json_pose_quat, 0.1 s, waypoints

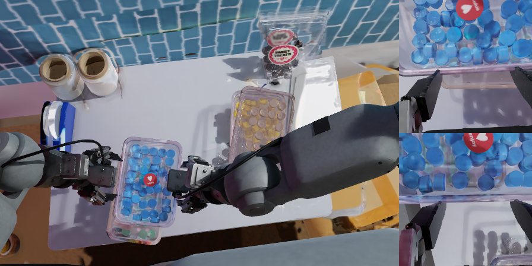R 251 61 146, 18 39 -90, 97 -24 9, 71. L 279 192 149, -1 -42 -91, -98 20 -8, 70. Camera 110 36 1221, 22 -3 -97, -12 -99 0
{"right": {"position": [0.251, 0.061, 0.146], "rotation": [0.098, -0.761, -0.610, -0.197], "gripper": 0.071}, "left": {"position": [0.279, 0.192, 0.149], "rotation": [0.139, 0.609, -0.763, 0.166], "gripper": 0.070}}

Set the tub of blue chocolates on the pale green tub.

{"right": {"position": [0.243, 0.092, 0.129], "rotation": [0.109, -0.752, -0.618, -0.203], "gripper": 0.070}, "left": {"position": [0.268, 0.206, 0.128], "rotation": [0.148, 0.609, -0.760, 0.172]}}
